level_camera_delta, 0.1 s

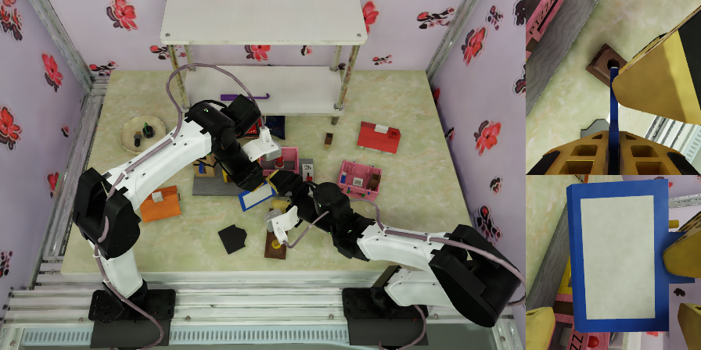R 29 808 409, -75 32 58, -17 -94 29, 79. L -17 772 411, 40 91 -10, 50 -31 -81, 5. Camera 952, 0 87 49, 100 0 0

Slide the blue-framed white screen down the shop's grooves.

R520493483499500499501 L500500500500500500495
